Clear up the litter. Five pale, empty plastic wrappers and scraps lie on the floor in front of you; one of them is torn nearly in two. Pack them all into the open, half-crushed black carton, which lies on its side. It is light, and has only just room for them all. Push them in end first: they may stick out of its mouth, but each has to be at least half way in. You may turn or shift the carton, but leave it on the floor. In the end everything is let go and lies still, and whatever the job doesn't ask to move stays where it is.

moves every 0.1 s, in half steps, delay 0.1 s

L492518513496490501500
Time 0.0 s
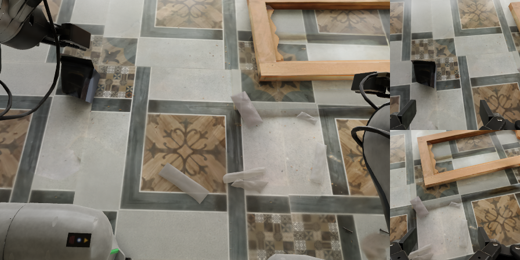C565 R585619324510587549598500480089e544573177 L438622349510589545599496486089e434571199

L486536527494478503500
L472562553489456506500
L459584575483440509500
L451596589475426508500
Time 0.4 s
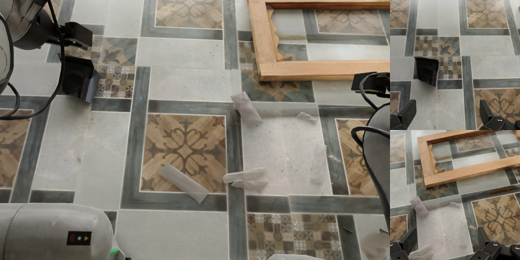C565 R585619324510587549598500480089e544573177 L436627352505590544600496498089e438567204

L447602600471418507500
L448596607470414503493
L451590613470412501493
L456588616471410494481
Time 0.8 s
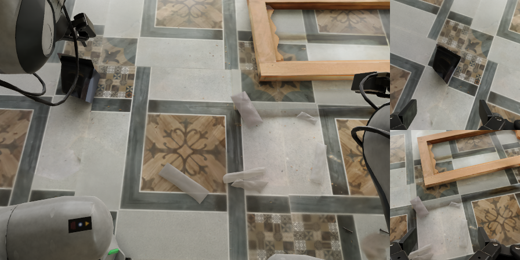C565 R585619324510587549598500480089e544573177 L429642362487595529592501538085e448553226

L458588618470410493487
L459590614472410488473
L461592609471410484483
L460598606473410482474
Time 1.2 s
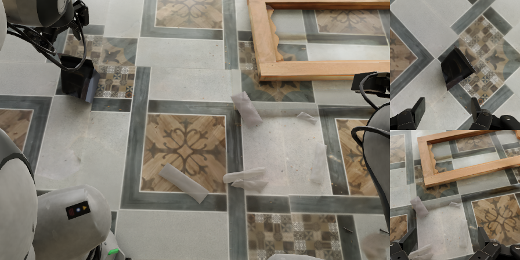C565 R585619324510587549598500480089e544573177 L422655375481598509567506574064e446545259

L460602604475410480482
L464602591479420481490
L468600580481430483500
L475590561486448488500
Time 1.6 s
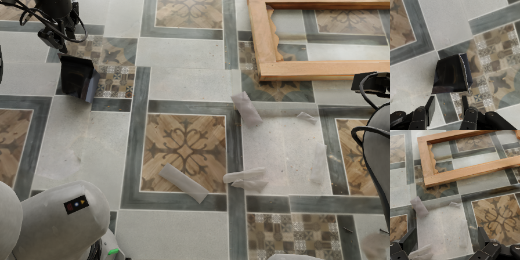C565 R585619324510587549598500480089e544573177 L418669386490599494534509594042e433548284

L481578546489462494500
L488560528493476497500
L491544520496486501500
L494522515498494502500
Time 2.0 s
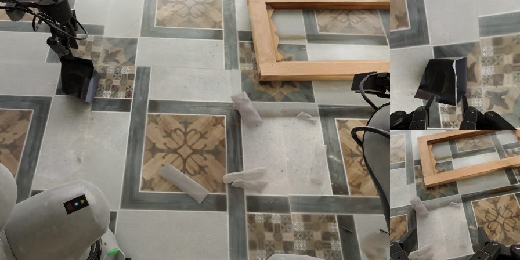C565 R585619324510587549598500480089e544573177 L415684392500599486513514598041e424555299

L494506515
L495496517
L494492515503498506500
L494494513503498506500
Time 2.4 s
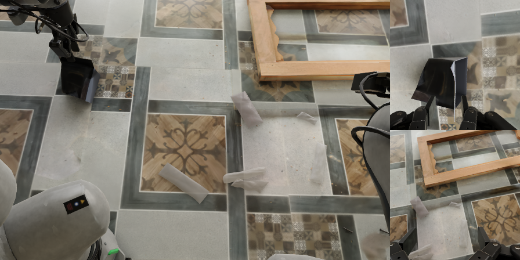C565 R585619324510587549598500480089e544573177 L414687392501599485511515598041e423557301

L496496511
L499498506
hold
hold
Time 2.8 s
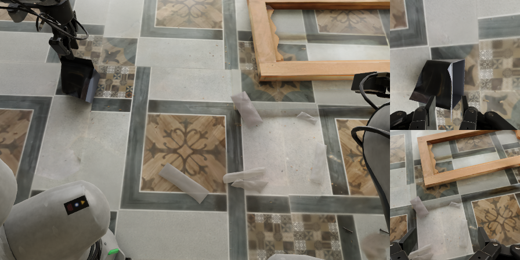C565 R585619324510587549598500480089e544573177 L414686394499599486510514598041e423557302

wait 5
L500514498
L498526498
L497538496498500500490
L499546494496500501490
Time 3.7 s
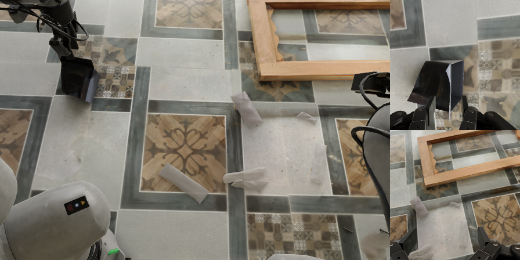C565 R585619324510587549598500480089e544573177 L413688394498599486510514598040e423558302

L499548494496500501486
L499544496498500500494
L500528498500500500471
L500514498500500500476
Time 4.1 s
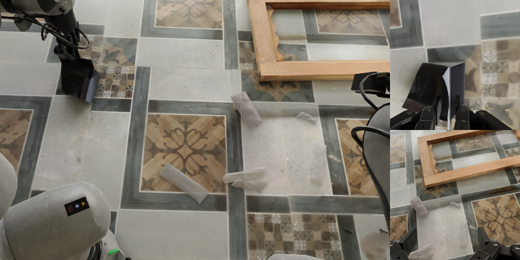C565 R585619324510587549598500480089e544573177 L413695393498599484510516598023e421560306

L500502498500500500479
L500498498500500500489
L500496500500500500495
hold
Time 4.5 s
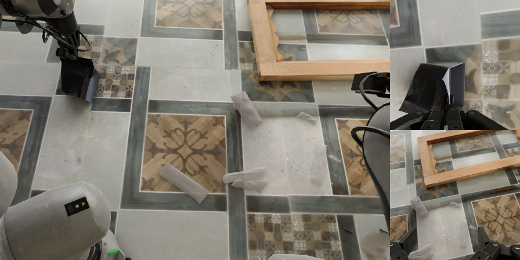C565 R585619324510587549598500480089e544573177 L413696393499599484510516598004e421561307

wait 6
L519496489500512500497
L539494478500524500497
L565494463500542500497
L583494450500556500497
L590492443500566500497
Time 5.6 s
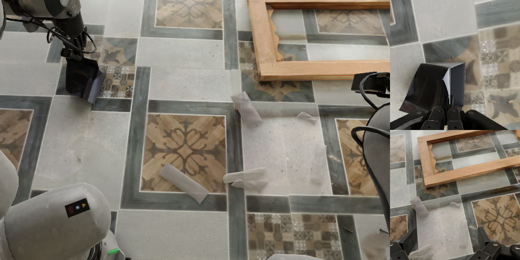C565 R585619324510587549598500480089e544573177 L419696392497599484521516596004e423560306

L588492440500570500497
L582492441502572500497
L576492441502574500497
L572494444502574500497
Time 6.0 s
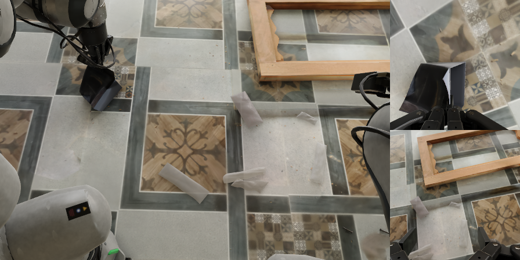C565 R585619324510587549598500480089e544573177 L434696386492599486551516584004e428556302

L570494444500576500497
L570494446500576500497
L570494446500576500497
L571494448502576500497
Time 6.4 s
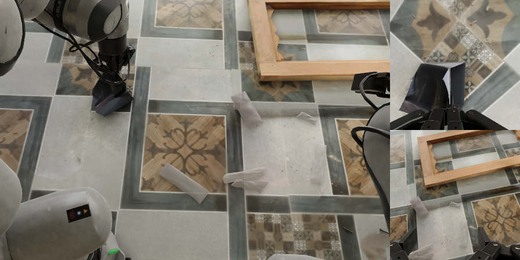C565 R585619324510587549598500480089e544573177 L444696381488599489575516564004e433554298

L569496449502576500497
L569496449502576500497
L569496449500576502497
L573496448500574502498
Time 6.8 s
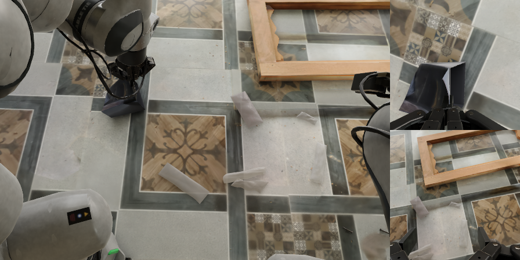C565 R585619324510587549598500480089e544573177 L457696375486599494593515532003e437552294

L575496448502574502498
L579496447502572500498
L579496447502572500498
L569496451500562502498
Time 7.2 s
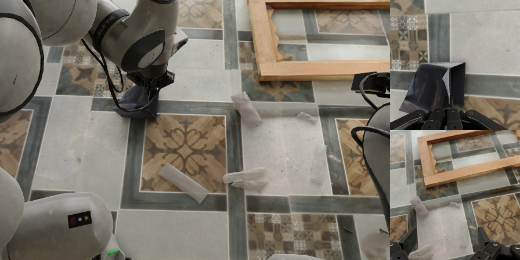C565 R585619324510587549598500480089e544573177 L470696368485599500599515497003e441550291

L560496456500554502498
L536496472500536502498
L514496484502522500498
L499498492502512500498
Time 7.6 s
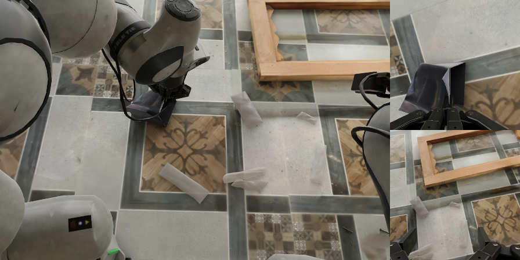C565 R585619324510587549598500480089e544573177 L482696362485599504594515471003e444549288

L491498495500508500498
L491498495500508500498
L491498495500506500498
L491498495
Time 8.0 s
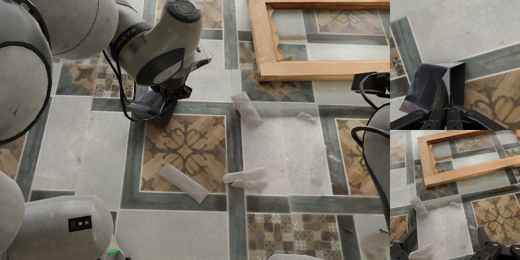C565 R585619324510587549598500480089e544573177 L482696362485599505593515468003e444549287

L493498497
L497498496
hold
L504500497
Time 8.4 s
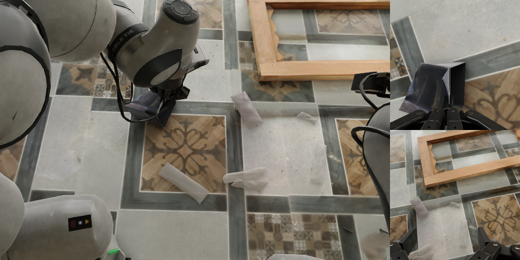C565 R585619324510587549598500480089e544573177 L480696361485599505593516466003e444549286

L504500499
hold
hold
hold
hold
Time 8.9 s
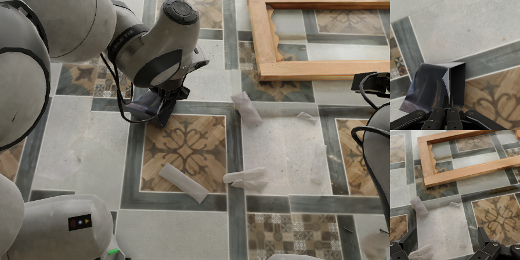C565 R585619324510587549598500480089e545573177 L481695361485599505593516466003e444549286

R485522510498494500500 L502502500500500500530
R471544519494488501500 L502502500500500500530
R441580536490476502500 L502502500500500500527
R417606550486464502500 L502502500500500500518
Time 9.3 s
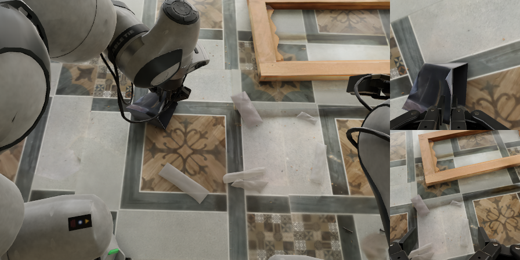C565 R584621324509587548598500482089e545573177 L481695361485599505593516467014e445549286

R391622554482456501500 L504476499500500500509
R377628554478450501500 L506450497
R365626544476448500500 L491406491502504500500
R360622534475448498500 L467370485504508501500
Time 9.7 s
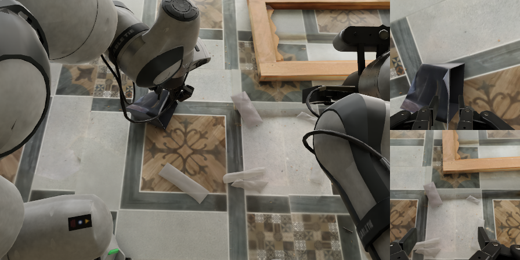C565 R570637330500591542600499500089e555564184 L482694361487599505593514467033e445548285

R357618519475448496493 L416364471508516499500
R355616505477446496493 L374374457510522496500
R356614486477446494487 L334408449511528492500
R358612474479448493493 L317438444512530488500
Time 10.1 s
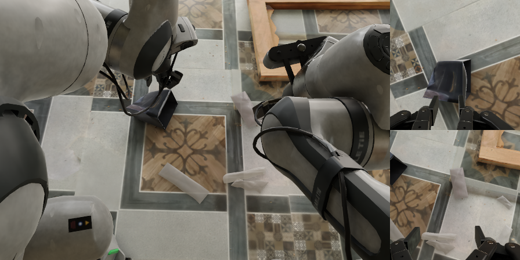C565 R546658332492596527595499530081e563552203 L473676361493599509591510460033e448545261

R364614459480448491486 L317466446510534484500
R368614446480448491492 L326486451509534480500
R380620430482450491488 L340496462507534479500
R388624420482452489494 L352504471507532479500
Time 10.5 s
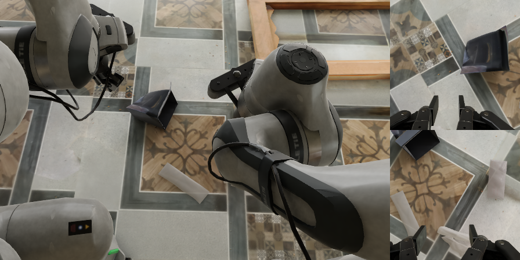C565 R525674324492599515584499554066e562546221 L443669355502599514584506447033e445546243

R407630411484454488493 L382504482505526483500
R420634405484454488500 L407506488502520488500
R444628414486460490500 L448506494499512494500
R462620423489466492500 L479506497497506496500
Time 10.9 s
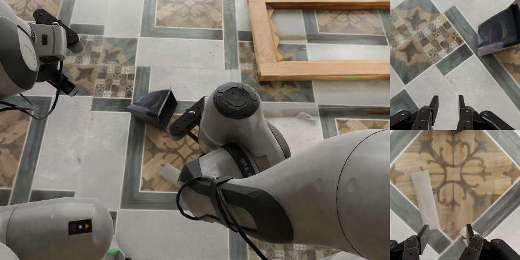C565 R511693310496600505569499572058e555544237 L423669353512598518578502437033e439547240

R479602443493476493500 L496506499496504499500
R491586455495482495500 L500506500496502499500
R497568468498490498500 L500506500
R500554476 L500506500
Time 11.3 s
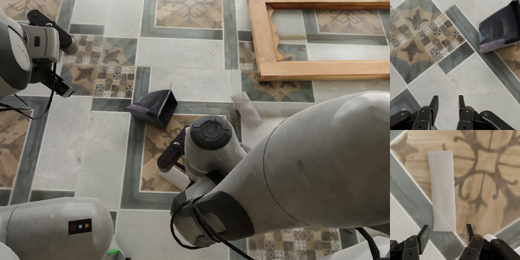C565 R508708301500600500559500581058e545546251 L421669352513598518577502436033e439547240

R502534486 L500506500
R501518494 L500504502
R500504502
R501498506
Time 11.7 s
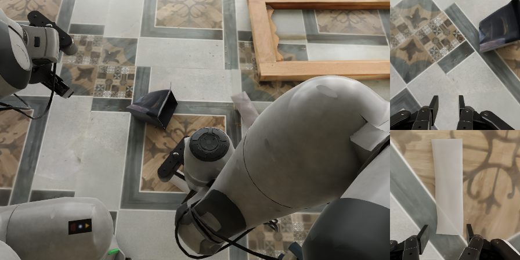C565 R508714297500600499558501582058e540548258 L421670352513598517577501436033e438546241

R501496506 L504498499
R501496506 L504498497
R503496506 L503498495
R503496504 L501498496
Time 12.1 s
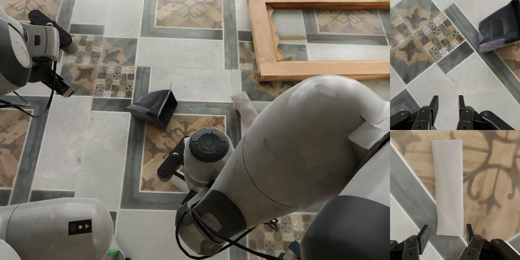C565 R507714298500600500558500582058e540548259 L421670353513598516576500436033e438546242

R503496504
hold
hold
hold
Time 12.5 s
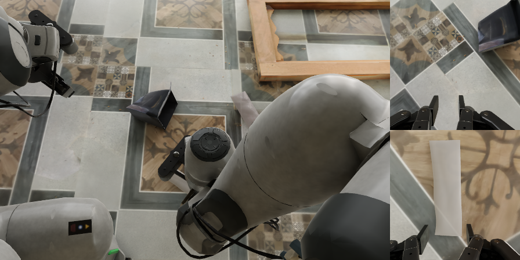C565 R508714298500600500558500581058e540548259 L422670353514598516576500435033e438546242

hold
R500504498
R501510496500498500500
R501516494
R501522494
R499526492
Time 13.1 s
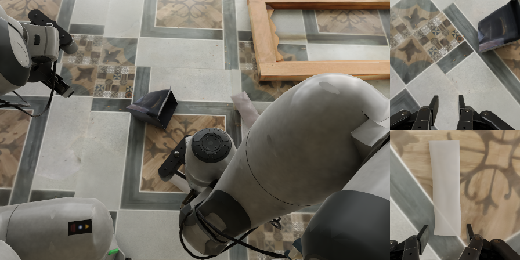C565 R508714299500600501558500582058e541548259 L421670353513598516576500435033e438546242

R497528492
R494528491
R493526493
R493522495
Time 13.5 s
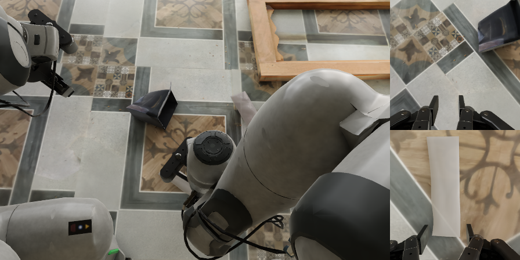C565 R509716298499600501558500582058e539549262 L421670353513598516576500435033e438546241

R493520497
R493518497
R492516499
R492514499
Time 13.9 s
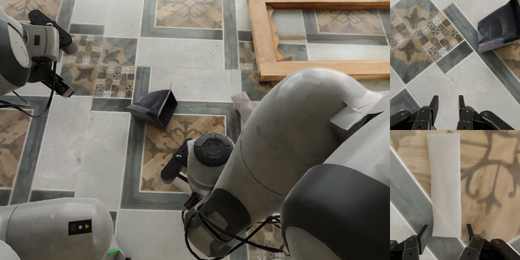C565 R509717298499600501558500582058e538550263 L422670352514598516576500435033e438546241

R492514499
R492514499
R492512499
R494510501
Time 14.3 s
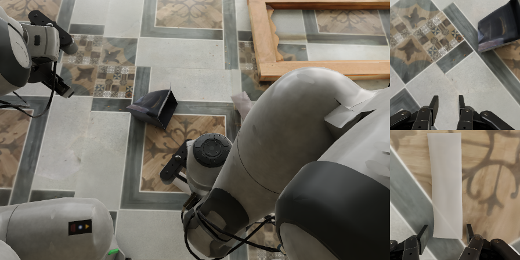C565 R508718297499600500558500582058e538550264 L422670352513598516576500435033e438546241

R496506501
R500504500
R502504498
R502504498
R502504498
R502504498
R502504498
R502504498
R502504498
R502504498
R502502498
R502500498
R502498498498500498460
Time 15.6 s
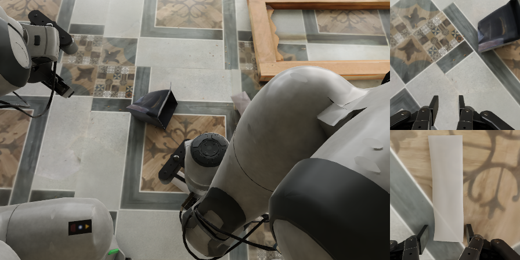C565 R508718298499600501558500582059e537551264 L422670352513598516576500435033e438546241

R502498498498500498460
R500500500500500500460
R500500500500500500460
R502510500500500500460
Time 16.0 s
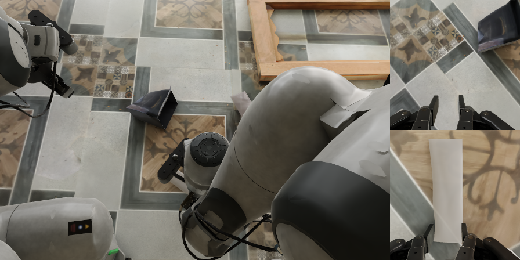C565 R507718298499600501557500582044e537550264 L422670352513598516576500435033e438546241

R502510500500500500460
R501486508500500500460
R502462514
R514432550498494500490
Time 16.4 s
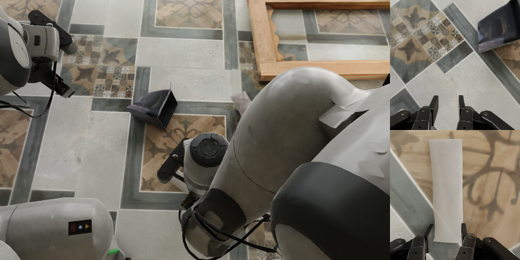C565 R506717299499600501557500582044e538550263 L422670352513598516576500435033e438546241

R532404584498488498490
R555412629500480498490
R571432655502476498490
R577476656500476498490
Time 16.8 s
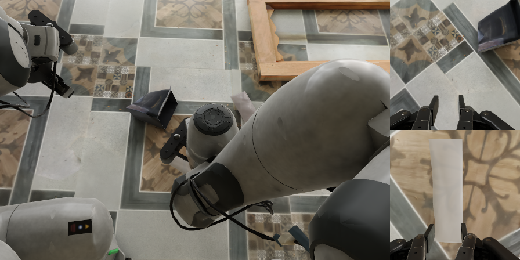C565 R508711309499600500554500584043e542548259 L422670352513598516576500435033e438546241

R574516650497474496490
R553540619495478497490
R531552594493482497490
R511538557494488499490
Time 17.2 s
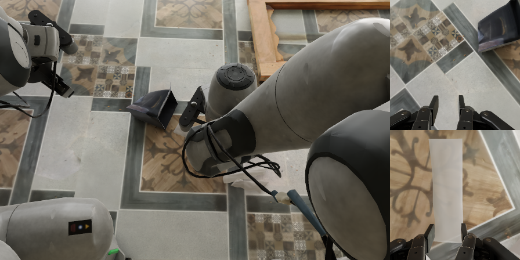C565 R519708332499600502545498589043e545550267 L422670352513598516576500435033e438546241

R501520532496492499490
R500502514498494500490
R503490506500494500490
R505484503
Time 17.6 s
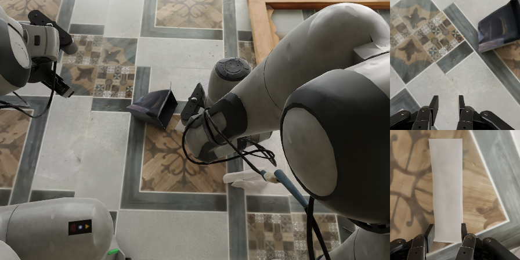C565 R520715338500600500543500590043e543555277 L421670352513598516576500436033e438546241

R504484501
R504484501
R504484499
R504486497
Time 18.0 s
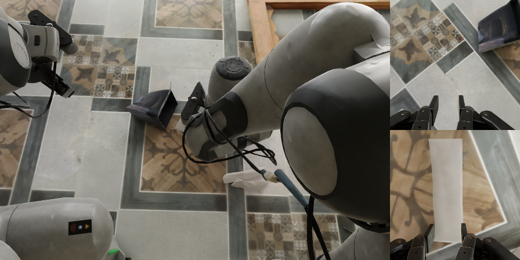C565 R520715339500600500541500591043e544555277 L421670352513598516576500436033e438546241

R501490494
R501494494
R501500492
R501502492
